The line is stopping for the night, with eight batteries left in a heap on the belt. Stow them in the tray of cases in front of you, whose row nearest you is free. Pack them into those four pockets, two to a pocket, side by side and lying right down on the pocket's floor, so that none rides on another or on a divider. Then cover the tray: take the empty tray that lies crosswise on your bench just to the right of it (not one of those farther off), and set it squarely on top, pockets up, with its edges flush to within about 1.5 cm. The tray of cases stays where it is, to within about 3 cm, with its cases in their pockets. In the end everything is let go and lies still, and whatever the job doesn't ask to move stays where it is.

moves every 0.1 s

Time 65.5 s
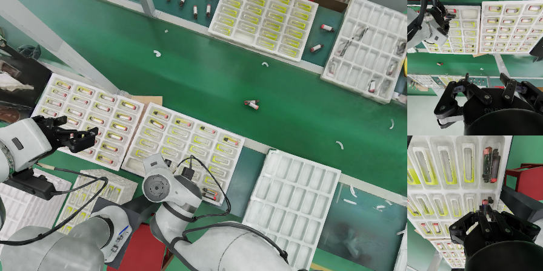C582 R456726238485599505464499407019e543593178 L420636275518588545406501534088e379593130

R499506500
R499499501500500500514
R500499500500500500512
R500500500500500500512
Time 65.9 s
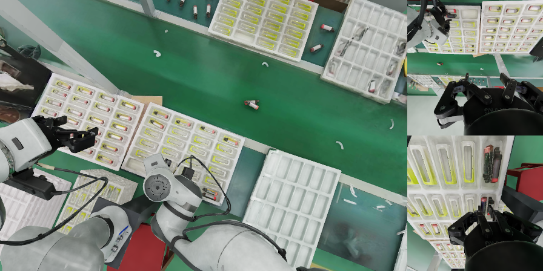C582 R455726238484599506464500407028e542594178 L420636275518588545406501534088e379593130

hold
R500486500
R501472501
R516458511
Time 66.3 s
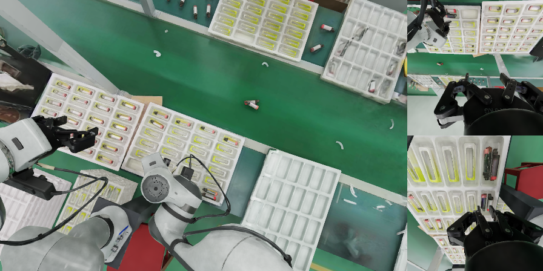C582 R455721239484599506464500407031e544592177 L420636275518588545406501534088e379593130

R529455520
R545469534
R550483538
R551497539499499502500
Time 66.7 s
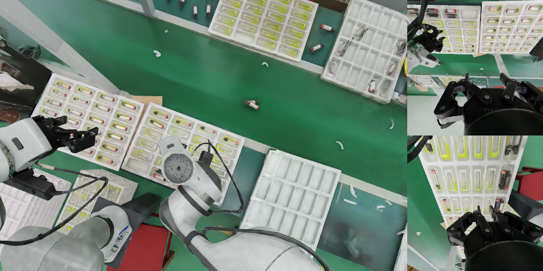C582 R474707254484599506463500407031e555585174 L420636275518588545406501534088e379593130

R550499540
R550500541
R550501542
R550501542
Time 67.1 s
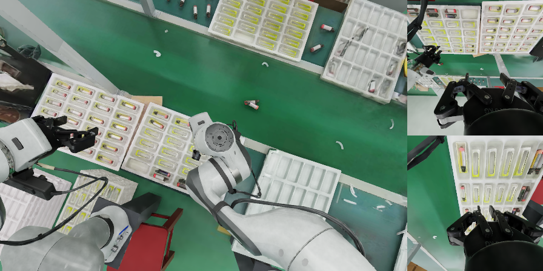C582 R496707271483598506464500407031e564588178 L420636275518588545406501534088e379593130

R550501542500500501500
R550501543
R551501543500499502500
R550502543
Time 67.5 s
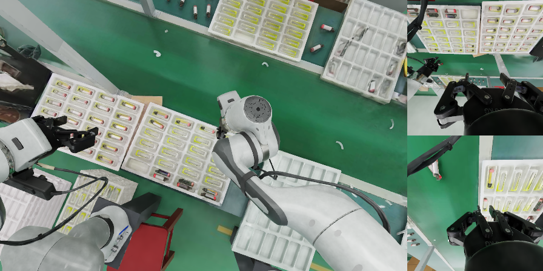C582 R519707289482598507464500407031e572594184 L420636275518588545406501534088e379593130

R551501543
R550501543
R549500543
R545501539
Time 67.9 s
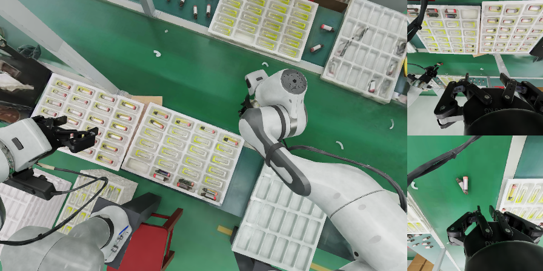C582 R540707306481598507464499407031e578604191 L420636275518588545406501534088e379593130

R540501535
R528501525
R520501519
R508501509
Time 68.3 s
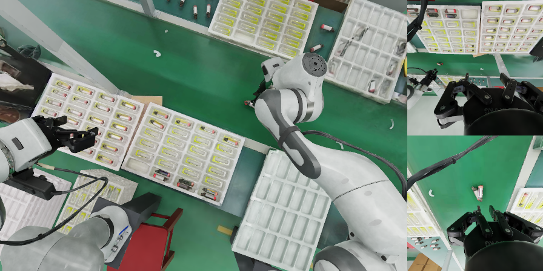C582 R551708316481598506464499407031e581612196 L420636275518588545406501534088e379593130

R502500503
hold
hold
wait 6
R499510501500501500500
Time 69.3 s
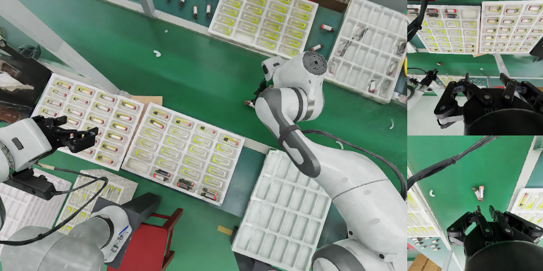C582 R551708316481598506464499407031e580614196 L420636275518588545406501534088e379593130

R499520501
R497534503500503500500
R496539504500504499500
R495535504
